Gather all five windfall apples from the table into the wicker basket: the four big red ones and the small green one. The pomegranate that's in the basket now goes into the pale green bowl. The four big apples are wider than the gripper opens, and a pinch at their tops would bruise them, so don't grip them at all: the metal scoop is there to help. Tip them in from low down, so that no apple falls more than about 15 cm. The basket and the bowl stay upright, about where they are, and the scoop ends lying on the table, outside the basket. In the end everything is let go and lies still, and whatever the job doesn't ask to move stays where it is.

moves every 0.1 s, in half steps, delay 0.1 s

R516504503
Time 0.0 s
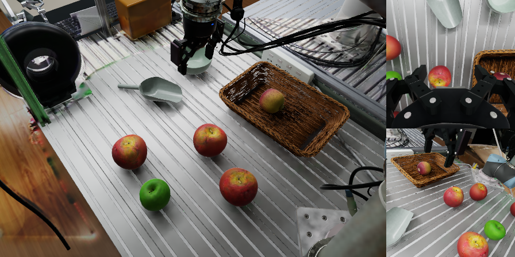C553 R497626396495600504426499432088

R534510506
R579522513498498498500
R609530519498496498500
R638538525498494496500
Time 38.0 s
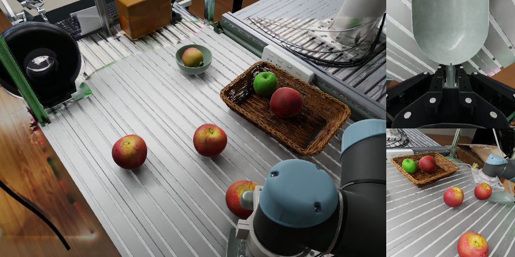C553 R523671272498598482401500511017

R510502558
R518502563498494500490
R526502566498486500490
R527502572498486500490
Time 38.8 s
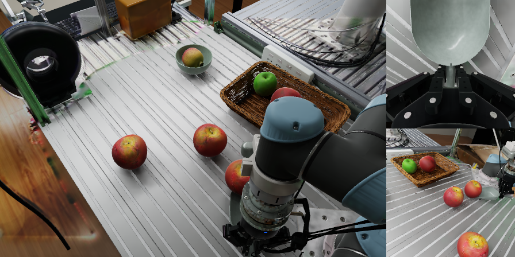C553 R527672297498598479400500506017

R465498576500526500490
R459498577500534500490
R459500579498536500490
R465500578498536500490
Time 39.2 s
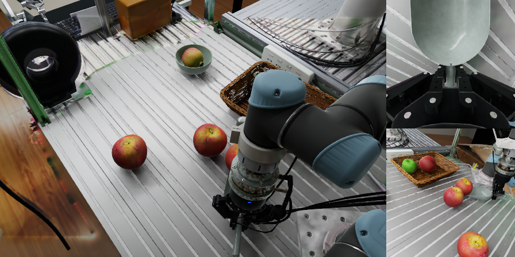C553 R521671309495598480403500522017

R471500580500532500490
R495500574500520500490
R515500571500508500490
R528500568
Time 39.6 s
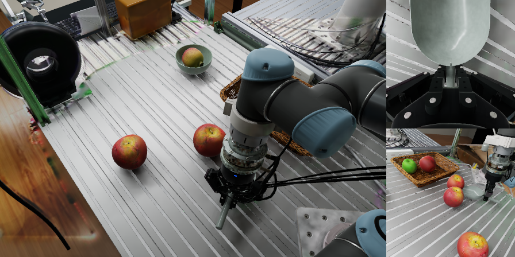C553 R518671325491598480408500539017

R528500566498500500490
R528500564
R528500562496500500490
R523492553502500500490
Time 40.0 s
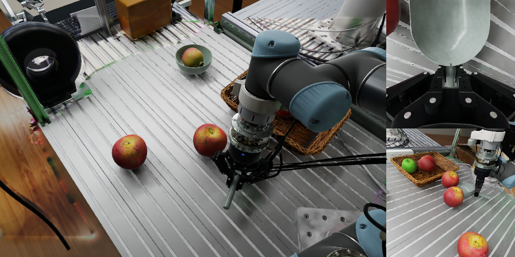C553 R523671337491597479408500539017

R519484545506500498490
R509468519516500493490
R500458500521500491490
R495440488521500491490
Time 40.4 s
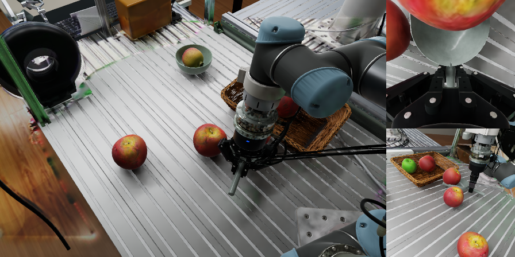C553 R526668341494599484408500539017

R496428494518500493490
R502436506510500495490
R505452514
R507478514
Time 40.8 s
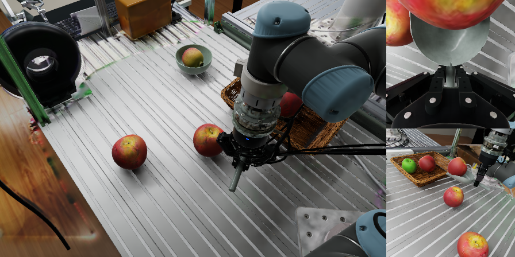C553 R525656341498600494408500539017

R502490506
hold
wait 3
R510500497498504502490
R518498493496508502490
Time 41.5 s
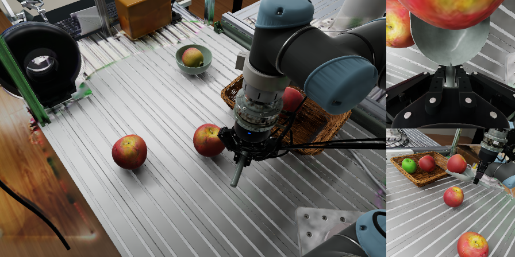C553 R526654342498600494408500539017

R539492484490516505490
R553490479488522505490
R567486480485528509490
R569486482483528511490
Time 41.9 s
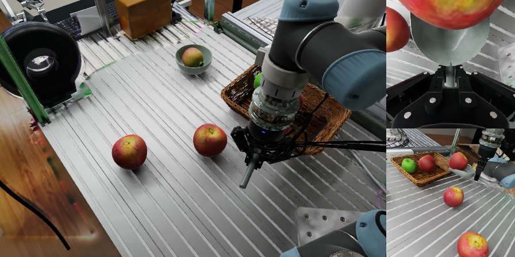C553 R533653339494599488413500549017

R572478505469520520490
R572472528460512529490
R570466556454506535490
R568468562452502535490
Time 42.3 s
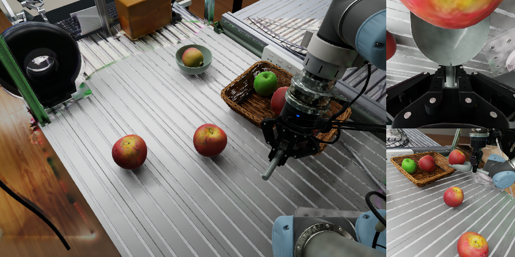C553 R547649341479593470419501559017

R571474572452500535490
R575478575452500537490
R564482566460502533490
R554484557466500526490
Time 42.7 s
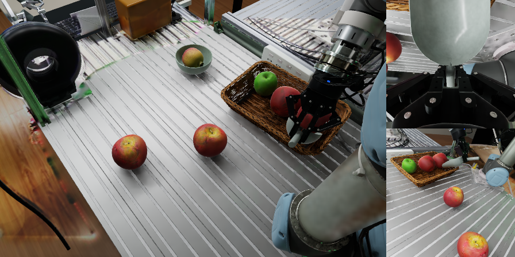C553 R560644353460573445419500559017

R532484538475500518490
R522482529479500515490
R504476506490500507490
R494470494500500500490
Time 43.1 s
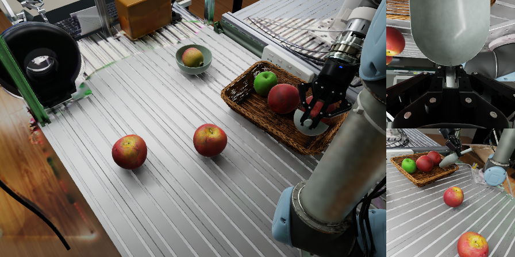C553 R566640360451556433419500559017

R476446473510500493490
R468424462513500491490
R443416454519502487490
R425422451523504485490
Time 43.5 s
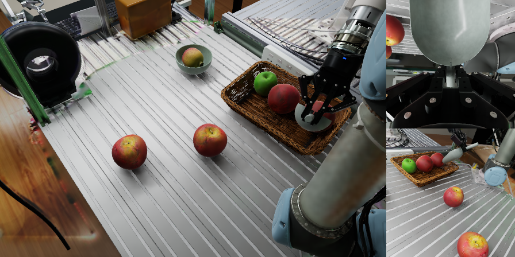C553 R560628354455564438419500559017

R381462453525508482490
R351496457525510480490
R331528465523512481490
R332532467523512481490
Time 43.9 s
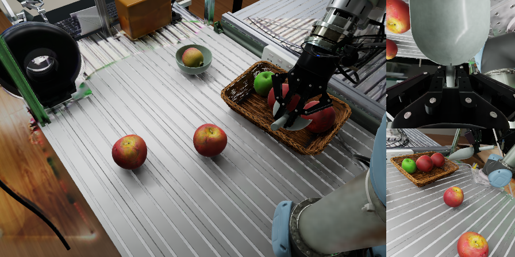C553 R539624347460577450422500563017

R332538471523512481490
R330538471523512481490
R330540475523514479490
R330540475521514479490
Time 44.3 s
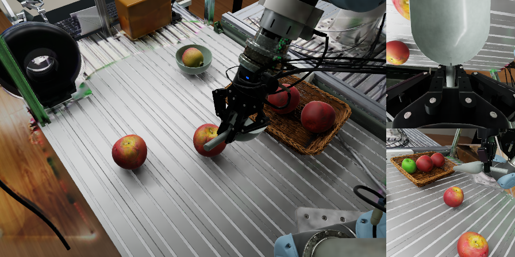C553 R508631342467588465428500569017

R334544478521514479490
R336544480519512479490
R351544483515508485490
R367542484509506489490
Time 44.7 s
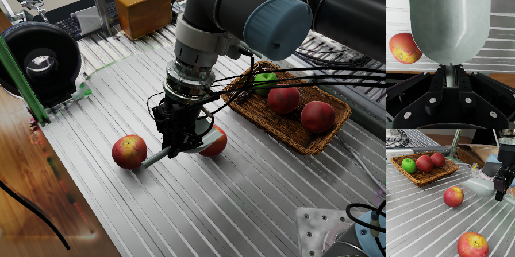C553 R478639338477595480434500575017

R409532488504502496490
R439522492
R476510498
R488504501
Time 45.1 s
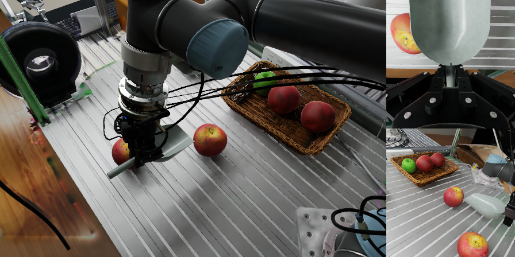C553 R462645335481596482435501576017

hold
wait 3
R500518498
R502536498
R505578492502498498490
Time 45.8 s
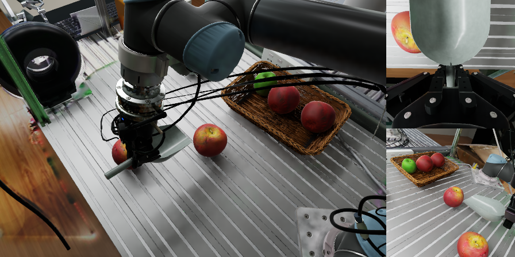C553 R461648335480596483435500576017

R505604492504496498490
R505610492502496496490
R504594496
R512566507500498500490
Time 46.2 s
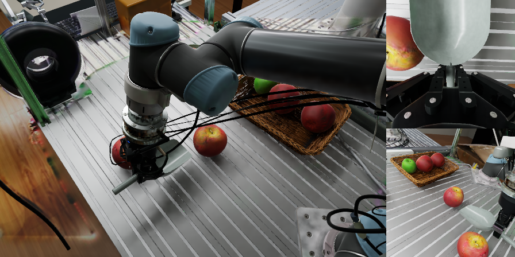C553 R462665334482597483433500575017

R523550517
R538524530498498502490
R542508535
R546500529
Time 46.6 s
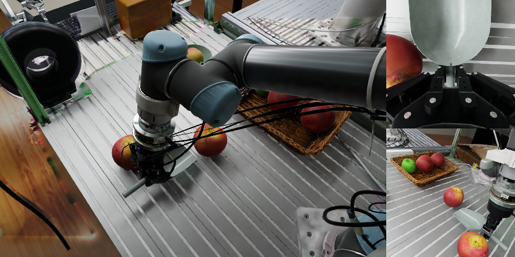C553 R466672338482597483433500574017

R543500519498500502490
R542500505
R540500501
R540500495
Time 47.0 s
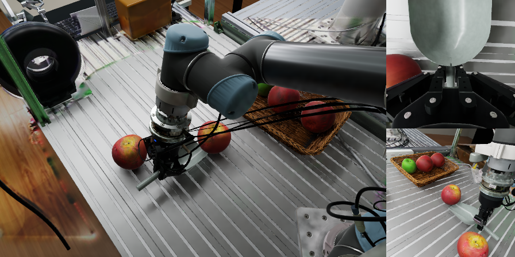C553 R475672341480596482433500574017

R540500493500498500490
R555500482500478500490
R570500473500460500490
R560500500500472500490
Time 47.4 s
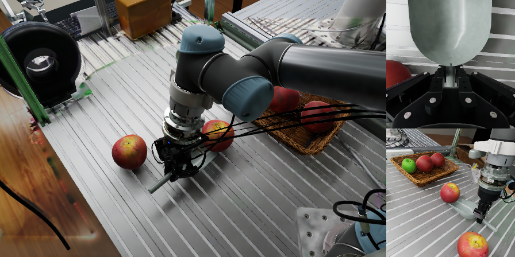C553 R484672339483596480424500565017

R536500530500496500490
R510502560498522500490
R496500568498530500490
R512500565498524500490
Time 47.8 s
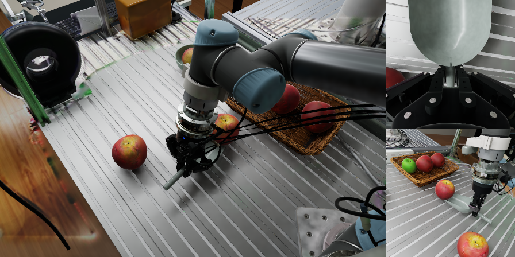C553 R488672347481596480428500570017

R536500556498510502490
R553500549
R551500547
R549496543
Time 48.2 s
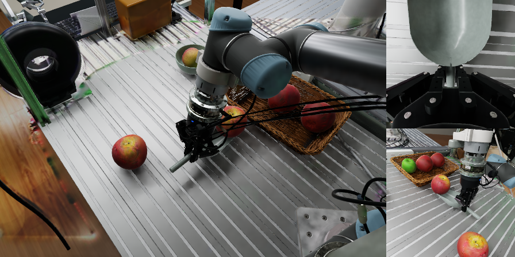C553 R496672357480596480431500573017

R547490543502500498490
R525472522509500491490
R504456504515500483490
R491436491517500483490
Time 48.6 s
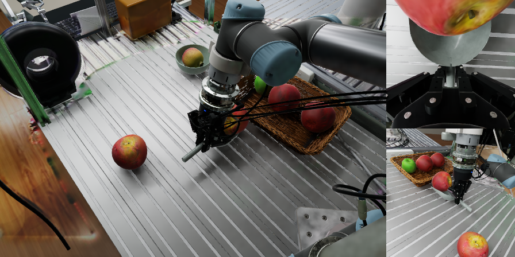C553 R501669362483597484431500573017

R494428494513500485490
R502436502508500494490
R506450506
R508474505
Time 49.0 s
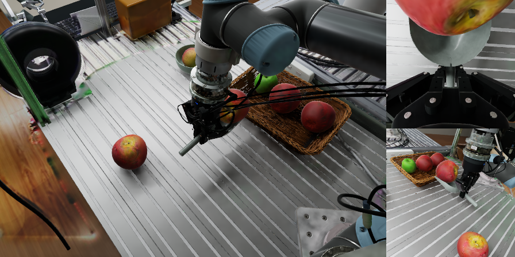C553 R501657361491599491431500573017

R502486502
hold
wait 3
R503490510494500506490
R505478520487500513490
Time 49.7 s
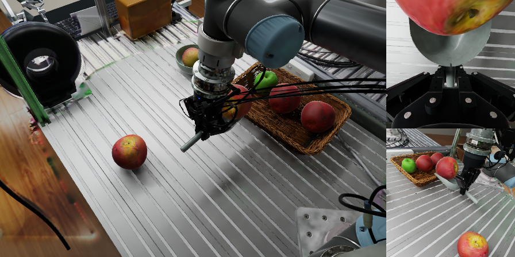C553 R501654362490599491431500573017

R515454543472500530490
R520440559460500541490
R530438564457500547490
R532450556457500545490
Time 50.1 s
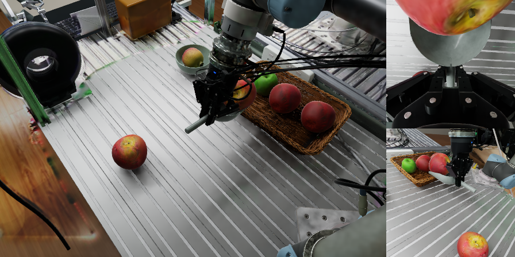C553 R504646370472592473431500573017

R537462552459500545490
R540468556457500545490
R541474549462500540490
R539478544468500534490
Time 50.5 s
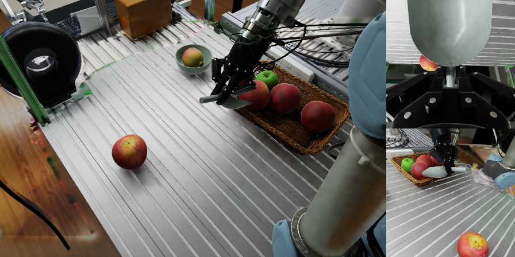C553 R511638380448570450431500572017

R528480530477500523490
R521482523481500519490
R502480504492500506490
R492476493500500500490
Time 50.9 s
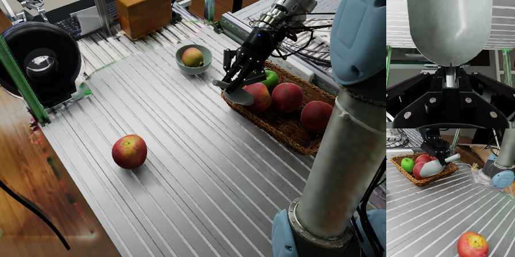C553 R516634385438552441431500572017

R466454468511500489490
R455438455515500485490
R414440441519508479490
R388458439519514477490
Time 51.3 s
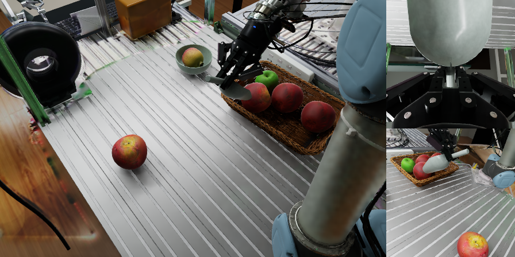C553 R510626380442561446432500573017

R354490443517522479490
R345512450515526481490
R335528456513530481490
R335528456513530479490
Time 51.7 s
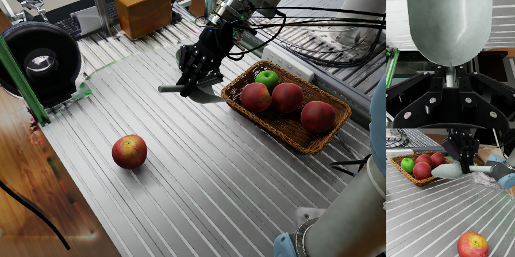C553 R484624370444573461443500582017

R335532462511530479490
R335534464511530477490
R338538468511530477490
R336536470510530475490
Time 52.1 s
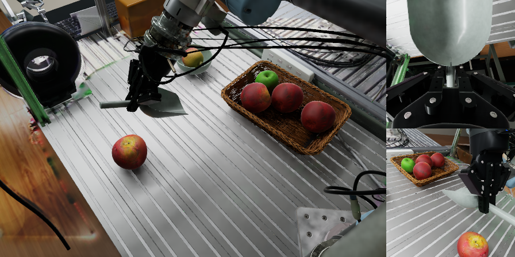C553 R449630363450584479462500592017

R340536474508530475490
R340538476506532476490
R348540476504530476490
R350542477505530478490
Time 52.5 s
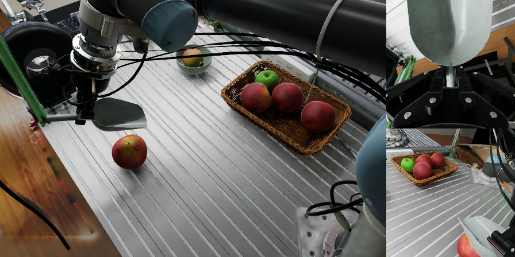C553 R424636359460591491478500598017

R370542472503520482490
R386544467501514488490
R422534471500504494490
R449526479
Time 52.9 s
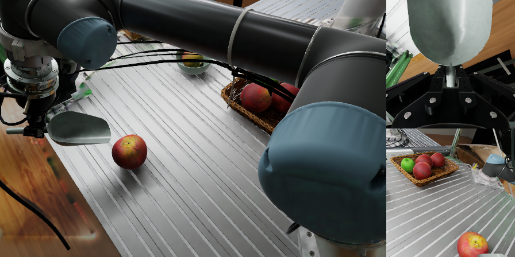C553 R398643353469595497491500600017

R479512491
R492506495
hold
hold
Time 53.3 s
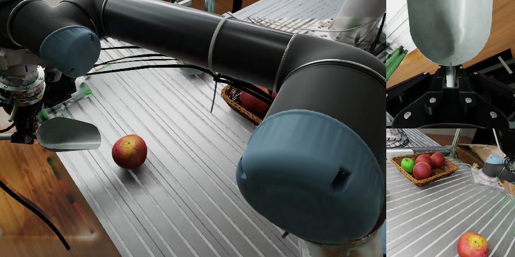C553 R396645352469595497491500600017

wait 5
R498518502
R498536502
R500574502500502500490
R500600502
R500606502
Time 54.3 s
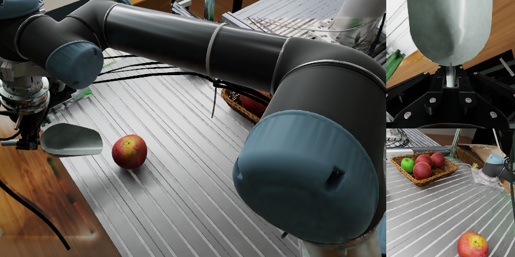C553 R396656352469595497491500600017

R500594500500502500490
R512568501
R524554502
R542526505500500502490
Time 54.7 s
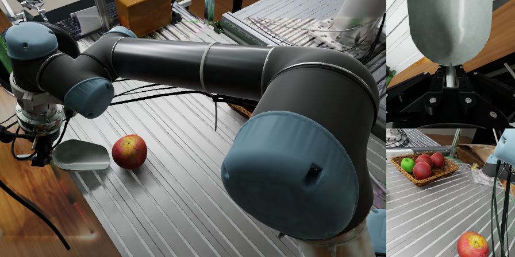C553 R398671352469595498492500600017

R553506507500500504490
R564494502498498506490
R566494498498496504490
R572494493500490502490
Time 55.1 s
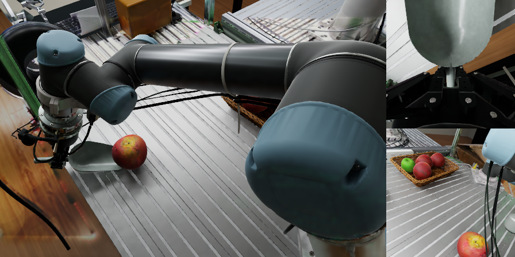C553 R407672352467594497492500600017

R573494489500486502490
R577494487500484502490
R577496487500484502490
R579496487500482502490
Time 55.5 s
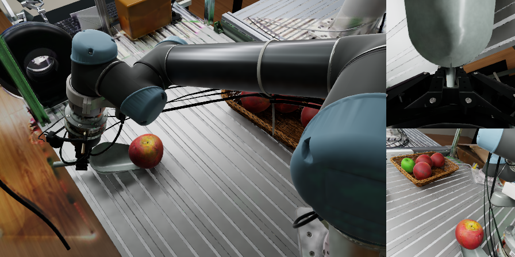C553 R423672350467594494482500598017

R581496489500480502490
R581494489500480502490
R582496491500478500490
R582496493500478500490
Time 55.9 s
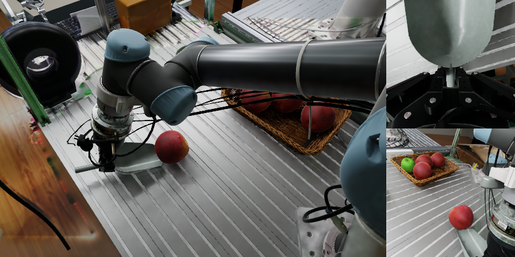C553 R438672348468594489469500595017

R584498495500478500490
R584498499500480502490
R582498503500480502490
R581496509500482502490
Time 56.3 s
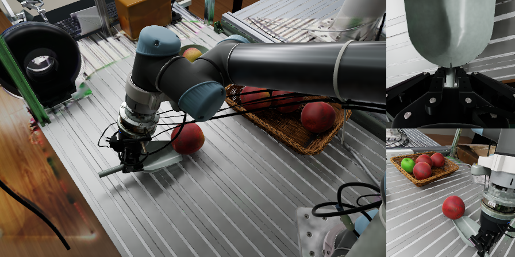C553 R451672347469594486458500591017

R579496511500482500490
R579496515498484500490
R577498519498484500490
R576498523500488502490
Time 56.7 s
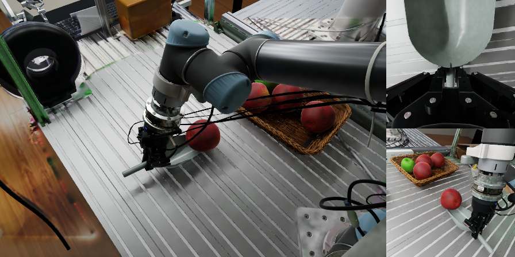C553 R466672349471594482448501586017

R572498526500488502490
R568496532500494502490
R565498540
R563498542
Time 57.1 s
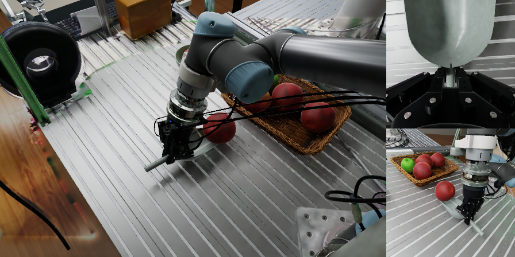C553 R481672356471594480443500582017

R561498542498498502490
R559498540
R557498541498500504490
R550490537502500500490
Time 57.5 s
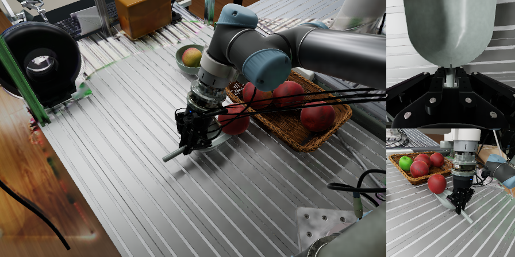C553 R490672362470593479442500582017

R546486533504500496490
R521468515509500485490
R500456502513500481490
R488436493515500481490
